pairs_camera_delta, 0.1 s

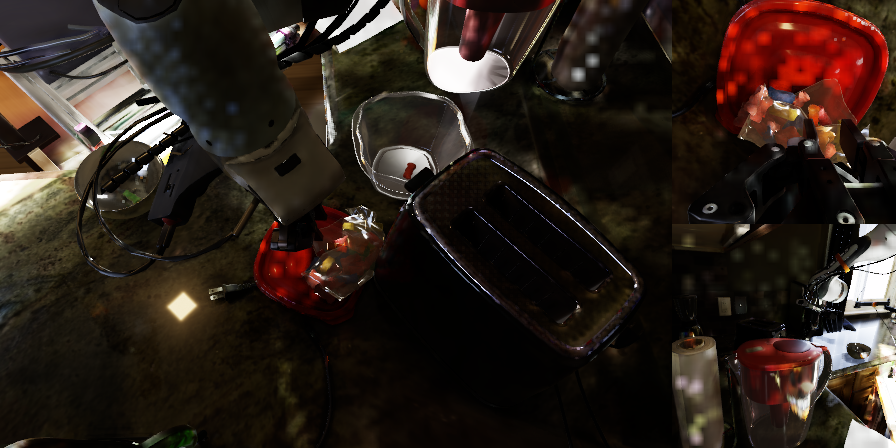R -26 1 535, 21 42 88, 15 -91 40, 25. Camera 568, 0 -46 -89

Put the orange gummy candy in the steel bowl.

position x=+4 y=+9 z=-4 rotation rx=+0.4 ry=+0.1 rz=-1.3 grip=-1
